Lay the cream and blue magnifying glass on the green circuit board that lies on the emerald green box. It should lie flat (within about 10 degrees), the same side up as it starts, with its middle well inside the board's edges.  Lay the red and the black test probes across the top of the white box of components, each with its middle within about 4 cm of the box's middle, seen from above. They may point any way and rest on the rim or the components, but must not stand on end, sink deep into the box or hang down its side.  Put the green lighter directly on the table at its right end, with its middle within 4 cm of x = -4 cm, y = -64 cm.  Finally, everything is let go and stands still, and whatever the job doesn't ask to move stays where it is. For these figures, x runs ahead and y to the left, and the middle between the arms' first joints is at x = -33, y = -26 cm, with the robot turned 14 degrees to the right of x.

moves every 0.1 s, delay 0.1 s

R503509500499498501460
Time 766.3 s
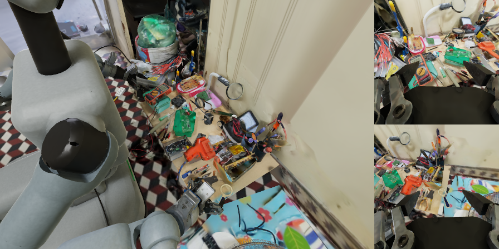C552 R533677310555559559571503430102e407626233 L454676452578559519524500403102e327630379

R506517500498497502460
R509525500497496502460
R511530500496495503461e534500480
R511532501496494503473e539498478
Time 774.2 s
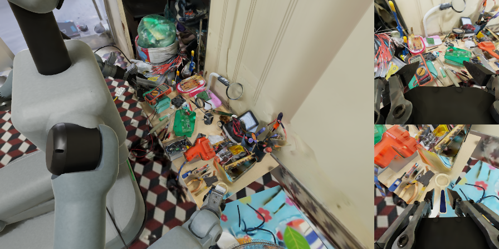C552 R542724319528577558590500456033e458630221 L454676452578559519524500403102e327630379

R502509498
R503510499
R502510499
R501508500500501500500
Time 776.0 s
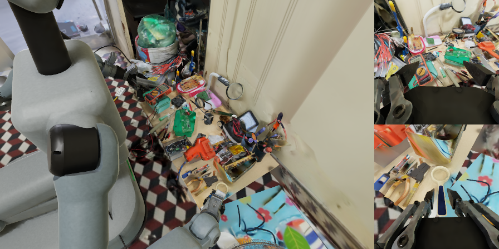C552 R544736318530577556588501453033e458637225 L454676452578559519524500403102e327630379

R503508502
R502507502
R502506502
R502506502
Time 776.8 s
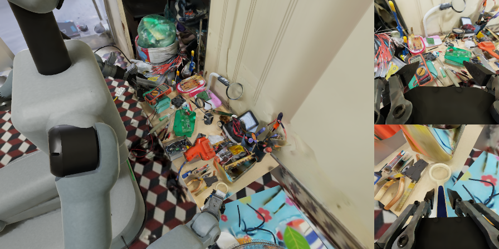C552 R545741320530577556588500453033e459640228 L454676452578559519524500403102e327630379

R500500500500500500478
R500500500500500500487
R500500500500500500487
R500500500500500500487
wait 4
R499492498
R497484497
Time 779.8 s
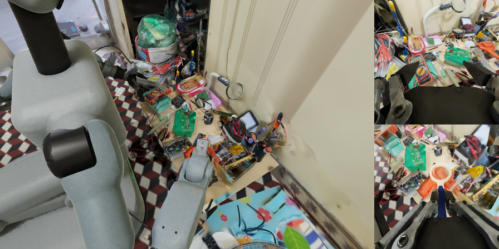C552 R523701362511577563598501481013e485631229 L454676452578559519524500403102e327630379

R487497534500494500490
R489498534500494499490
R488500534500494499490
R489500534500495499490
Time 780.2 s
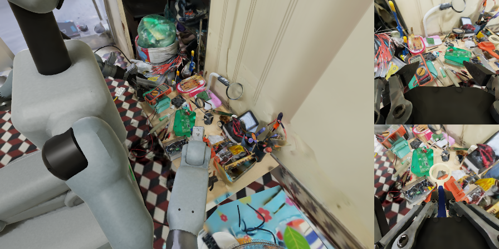C552 R518700375506577563599501489013e501629238 L454676452578559519524500403102e327630379

R489501533500495500490e533497531
R490501533500495499490e531497533
R492502533500495499490
R489503534500494499490
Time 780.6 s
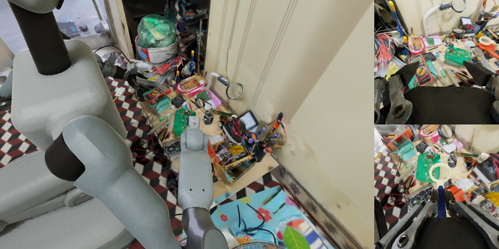C552 R513701389502577564600501496013e513629250 L454676452578559519524500403102e327630379

R490505533500495500490e521502536
R491506533500495500490e520501536
R493508533500494499490
R491509533500494499490
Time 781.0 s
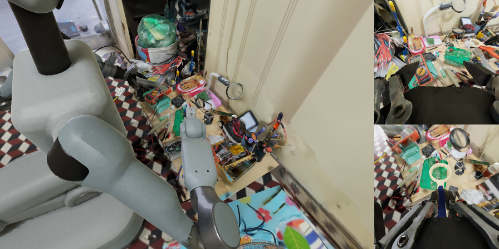C552 R509703401497577564600501503013e520631263 L454676452578559519524500403102e327630379

R491513531500495500490
R491516529499495500490e514496537
R496510517499497500490e515487525
R501512511500497498490
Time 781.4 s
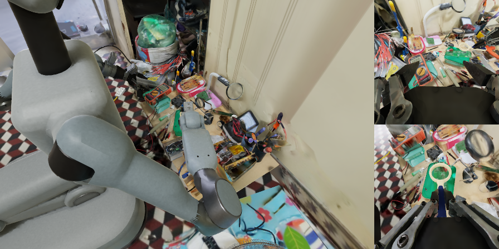C552 R503708414491577563599502512013e524633278 L454676452578559519524500403102e327630379

R500518511
R495519511500498500490
R497511506e509490515
R499510503e510486513
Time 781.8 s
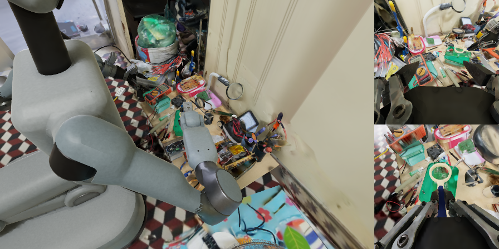C552 R503713419491577563599500514013e526633283 L454676452578559519524500403102e327630379

R503510503
R500511502
R500509502
R498508501e505493509
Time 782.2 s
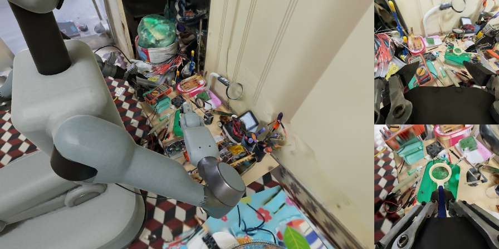C552 R503717420491577563599500514013e528629287 L454676452578559519524500403102e327630379

R498507501e507490510
R501506502
R501506502500499500490
R500505502
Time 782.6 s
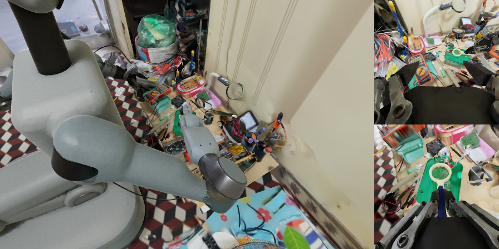C552 R502720420490577563599500515013e530627290 L454676452578559519524500403102e327630379

R501503501
Re503496504
Re503496504
hold
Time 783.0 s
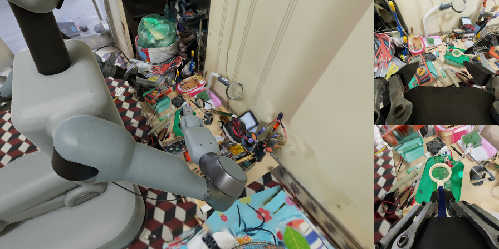C552 R502721420489577563599501515013e530627291 L454676452578559519524500403102e327630379

hold
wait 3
R500499501500500500521
R500499501500500500521
R500499500500500500517
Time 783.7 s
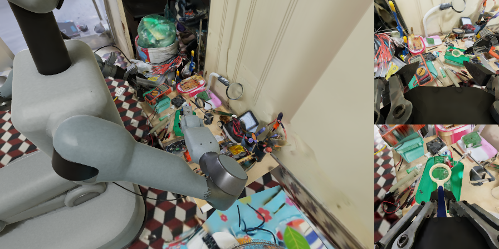C552 R502721420490577563599501516021e530627291 L454676452578559519524500403102e327630379

R500500499500500500505
hold
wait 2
R501492496
R502484493
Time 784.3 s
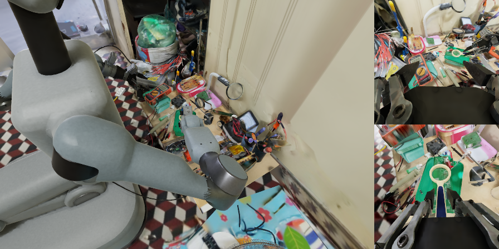C552 R502721420490577563599501516032e531626291 L454676452578559519524500403102e326629379

R504475488500501499500 Le493489509
R504471484 Le491486511
R504472478500502500500e507476478 L499502498
R506475475e506474476
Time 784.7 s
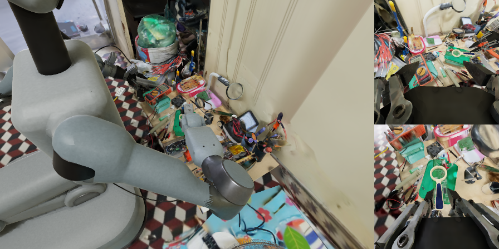C552 R505711414491577563599500513032e532621284 L454676452578559519524500403102e325627381

R506481471499502500500
R506485469499503500500 Le492486512
R506487468500503500500 Le491484513
R507488467500503500500 L499502499
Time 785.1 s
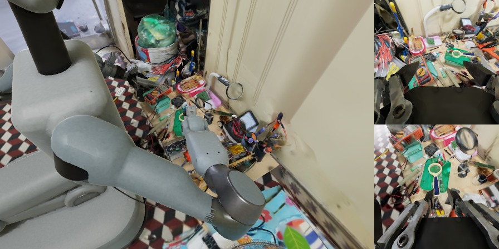C552 R508704404494578563600500510032e533613274 L454676452579559520525500403102e324625382

R508490466499503500500e494479470
R507491467499503501500e493478471
R508492467500503500500 Le494487510
R508493466500502500500 Le493486511
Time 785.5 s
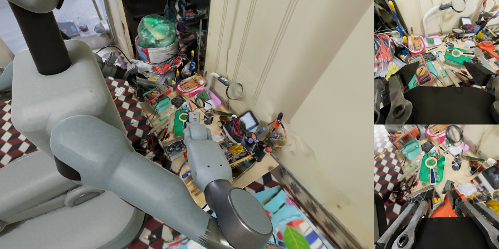C552 R513699389498578563600500504032e529605259 L454676452578559519524500403102e323623384

R507494466499502501500 L498502499
R509493466499503501500
R508493466500503500500
R508493466500503500500 Le495489510
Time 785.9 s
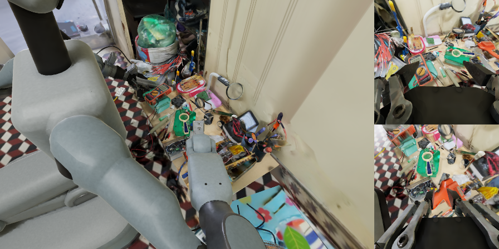C552 R517696375500578562600500500032e522599245 L454676452578559519524500403102e322621386

R507494466499503501500 Le495488511
R509494467499503500500
R509494467500503500500
R509494467500503501500
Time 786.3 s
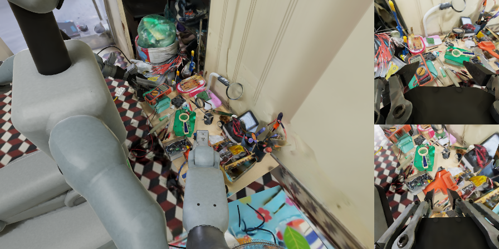C552 R521694363503579562600500496032e514594234 L454677452578559519524500403102e321618388

R509494466499503501500 Le496490509
R510494466499503500500 Le496489510
R510494467500503500500 L501510496499498503460
R509494467500503500500 L504518493498495504460
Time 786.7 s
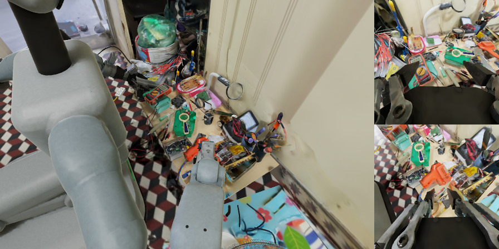C552 R525691347505579561600500491032e501589223 L454677452577560520525500403097e320617390

R510495466499503500500 L508525488497493505460
R511494466499503500500 L509530486497491506461
R513493466500503500500 L510530484496491506473e507515514
R513493466500504500500 L510530484496492505486e508515518
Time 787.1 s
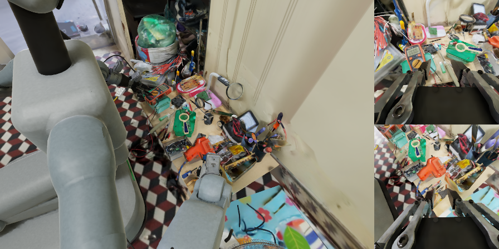C552 R529689334507579560599500487032e488585217 L455689449569568527537499407044e323624390

R513494466499504500500 L508533484496493506500
R512494466499503500500e478486493 L507534486495491507500
R513493466500503500500e480484495 L508533488495491506500e518529508
R511495464499504500500 L509533489495491505500e517524515
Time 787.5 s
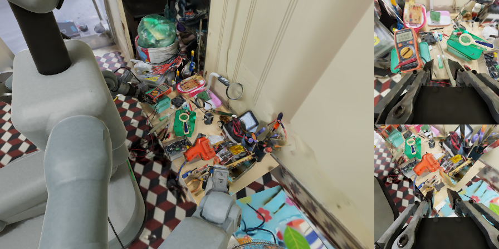C552 R534686322510579560599500483032e479582213 L457701444559575530547498412035e328633391

R511495464499504500500 L506536491495492506500
R511495465499503500500 L505536493495493506500
R508498478 L502522497497496503500e509508520
R506498480499502500500 L501519500498497502500e505502522
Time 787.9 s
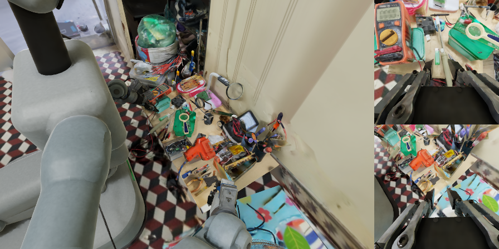C552 R538683307513580559598500478032e470577211 L461715440549581531558496419035e336643395

R505497479 L500522502499497503500
R507497476500502500500 L500524501499497503500
R504499487 L498514502e502498520
R503499489499502501500e499493501 L498511503e499492529
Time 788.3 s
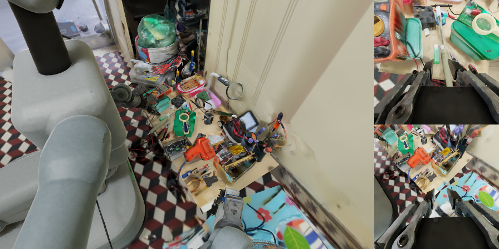C552 R541682300514580558597500476032e466576211 L462723440546583531561495421035e339646400

R502499489e500492501 L498512504
R503499488 L497514502
R502500490 L497511503e501493523
R502499492 L497508503e501491529
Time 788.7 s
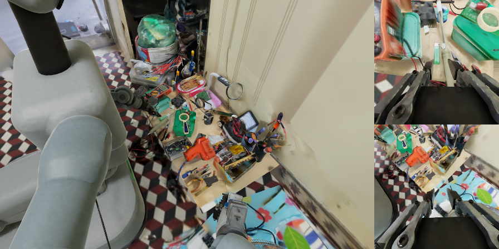C552 R542681296515580558597500475032e465574211 L463727441546583531562495421035e340645407

R501500493 L496507503500500502500
R501500493500501500500 L496508501
R501500493 L496507503e502493519
R500500493 L496507503e502491523
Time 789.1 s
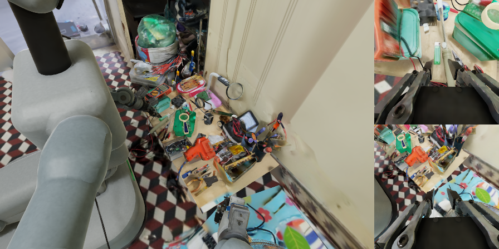C552 R543680294515580558597500475032e465573211 L463729441546583531562496421035e340644413

R499501495 L496505503
R499501497 L496504501
R499501499 L496502502
R499501499 L495501502e499496506
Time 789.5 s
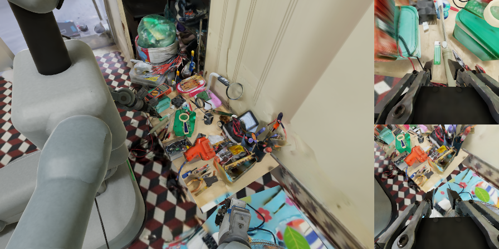C552 R543680292516580558597500474032e464573211 L463730441546583531561496421035e341642419

R499501499 L495501502e499496506
L496501502
L497501500
L498501500
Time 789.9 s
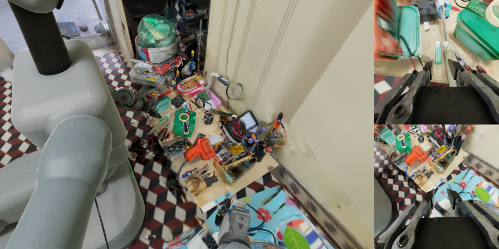C552 R543680292515580558597500474032e464573211 L463731442545584531562496421035e341641420

hold
hold
hold
L500509503
L500515505
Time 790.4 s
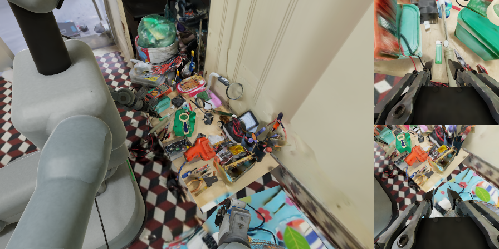C552 R543680292515580558597500474032e464573211 L462731442545584531562496422035e341641420

L500515506
L501513504
L501511503e505500510
L501510503e505498511
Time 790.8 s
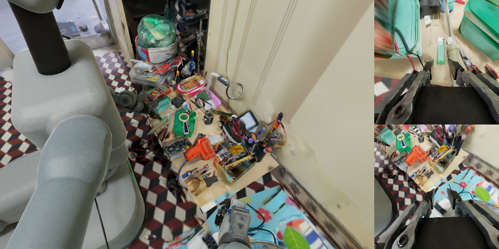C552 R543680292515580558597500474032e464573211 L462736444545584531562496422035e343642420

L501508503
L501506502
L501505502
L502505502
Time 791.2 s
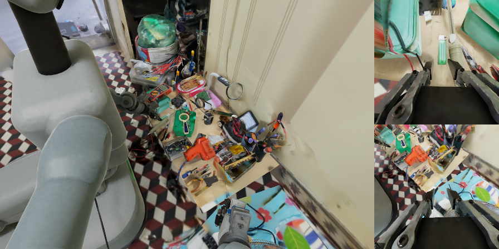C552 R543680292515580558597500474032e464573211 L462740444545584531562496422035e344642423

L502506502
L501504502
L501502501500500499465
L501501501500500499465
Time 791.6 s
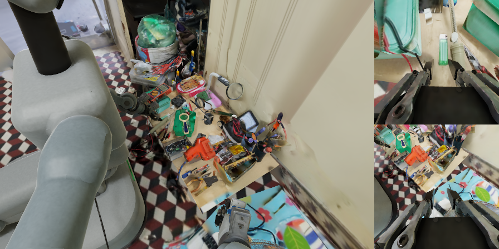C552 R543680292515580558597500474032e464573211 L463741445545584531562496422029e345643423

L500501500501500500477e501499504
L499501500501500500479
L499501500500500501479
L499501500500500501479
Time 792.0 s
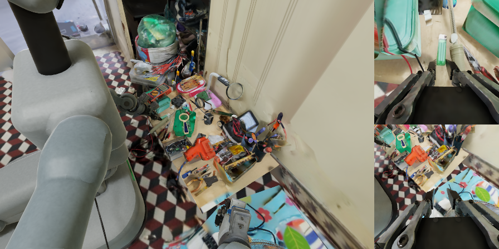C552 R543680292515580558597500474032e464573211 L463741445546583532562496422022e345643424

hold
hold
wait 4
L498487500
L497473500500501500490
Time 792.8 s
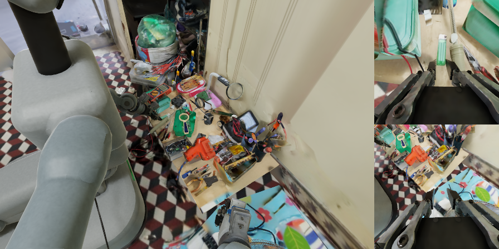C552 R543680292515580558597500474032e464573211 L463741445545583532562496422022e345643424

L503456495500505498490
L507448489500508499490
L515451478501512499490
L523456470501515498490
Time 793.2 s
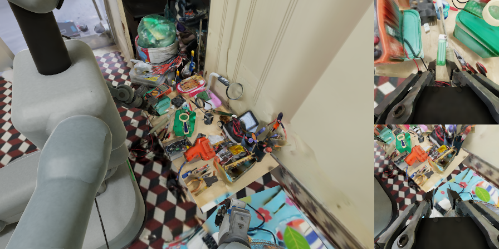C552 R543680292515580558597500474032e464573211 L462728443545584529558497418022e341635428

L522468468500515498490e513486531
L522475470500513498490e518490532
L520481473501511499490
L521483470500511499490
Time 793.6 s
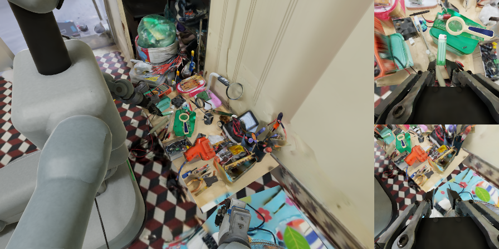C552 R543680292515580558597500474032e464573211 L470715430551584519539497408022e346630439

L522484470500512499490e522505517
L522485471500511499490e524504520
L521487472500511499490
L522488469500512499490
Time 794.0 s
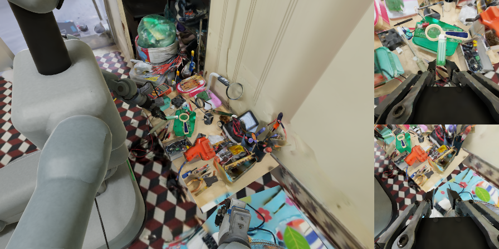C552 R543680292515580558597500474032e464573211 L477710418553584511524497403022e354633445

L522489470500511499490
L522490470500511498490e531507516
L522491469500512498490e538499526
L521492472501511499490
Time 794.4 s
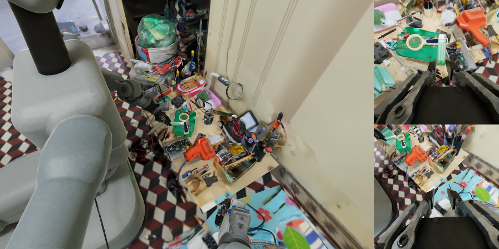C552 R543680292515580558597500474032e464573211 L485707406555584501508497400022e364638448

L521493472501511499490
L522494469500511499490e546498520
L520495471500510500490e547496519
L521496472501510499490
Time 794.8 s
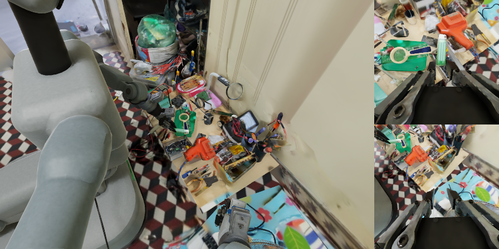C552 R543680292515580558597500474032e464573211 L492705394554584493492497400022e381639455

L522497471501510499490
L520498471500509499490e545498508
L521498472501509499490
L521500471501508499490
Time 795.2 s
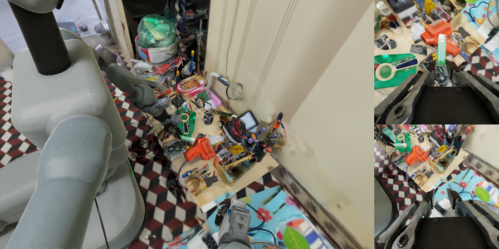C552 R543680292515580558597500474032e464573211 L500705382553584486479497402022e398639458

L520501472500507499490
L519503472500507500490e542497497
L520504471501507500490e544497495
L520503473501507499490
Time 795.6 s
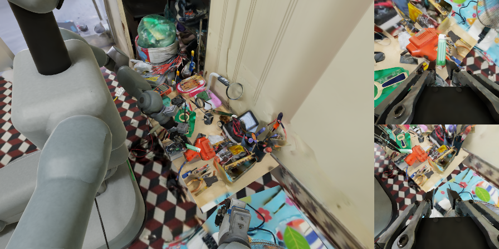C552 R543680292515580558597500474032e464573211 L507706371551584481470497405022e412640457

L519506473500506499490
L520507473501506499490
L519507473501506500490e539493490
L519508474500505500490e539491489
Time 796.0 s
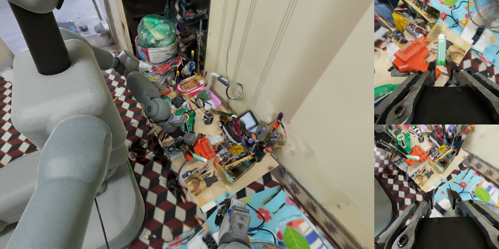C552 R543680292515580558597500474032e464573211 L515709357550583476460498408022e428642451

L521510475501505499490
L519511475501504499490
L519512475500503500490
L519514474500502500490e534492482
